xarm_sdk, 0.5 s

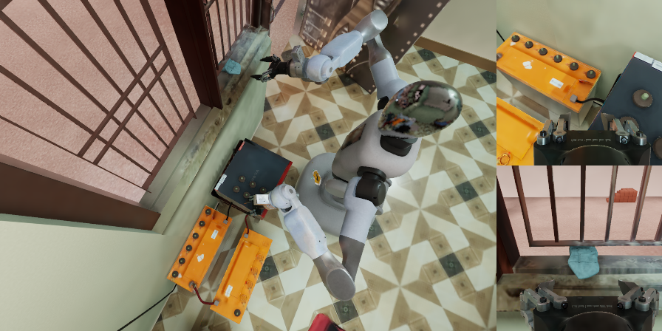R 616 -110 972, 89 0 -46, 0 -100 0, 95. L 403 432 666, 45 27 -85, 49 -87 -2, 48. Camera 323 569 1846, 13 -28 -95, -90 -44 0
right.set_servo_cartesian([615.7, -110.0, 972.2, 179.9, -62.4, 0.0])
right.set_gripper_position(784)
left.set_servo_cartesian([403.0, 432.4, 665.6, -178.9, -31.6, 28.8])
left.set_gripper_position(391)

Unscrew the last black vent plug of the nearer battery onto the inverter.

right.set_servo_cartesian([615.7, -110.0, 972.5, 179.7, -62.4, 0.2])
right.set_gripper_position(785)
left.set_servo_cartesian([351.3, 551.0, 618.7, -180.2, -33.6, 30.4])
left.set_gripper_position(392)
